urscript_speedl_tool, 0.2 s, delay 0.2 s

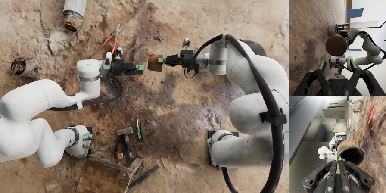R -74 854 285, -99 -16 2, -16 99 0, 7. L -168 872 245, 97 23 -3, 23 -97 -1, 90. Camera 1122, -18 98 11, 98 18 0

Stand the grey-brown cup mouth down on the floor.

speedl(in_tool([-0.001, 0.001, 0.002, 0.00, 0.00, 0.00]), a=5) # right
rq_move(255) # right
speedl(in_tool([0.009, -0.001, 0.024, -0.01, -0.01, -0.01]), a=5) # left
rq_move(2) # left
